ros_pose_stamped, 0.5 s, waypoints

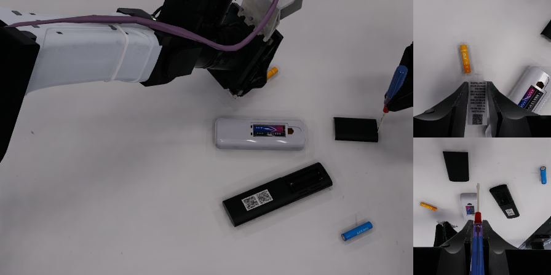R 286 -247 128, -1 15 -99, -100 4 2, 13. L 388 -76 63, 42 -68 -60, -84 -53 1, 24. Camera -124 7 696, 53 -1 -85, -2 -100 0
right_pose: {position: {x: 0.2860, y: -0.2466, z: 0.1282}, orientation: {x: -0.689, y: 0.720, z: 0.059, w: 0.049}}
right_gripper: {position: 0.0132}
left_pose: {position: {x: 0.3881, y: -0.0760, z: 0.0629}, orientation: {x: 0.785, y: -0.429, z: 0.389, w: 0.221}}
left_gripper: {position: 0.0239}

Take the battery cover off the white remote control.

right_pose: {position: {x: 0.2862, y: -0.2467, z: 0.1283}, orientation: {x: -0.689, y: 0.721, z: 0.059, w: 0.049}}
right_gripper: {position: 0.0000}
left_pose: {position: {x: 0.4277, y: -0.0197, z: 0.0420}, orientation: {x: 0.761, y: -0.474, z: 0.377, w: 0.233}}
left_gripper: {position: 0.0172}
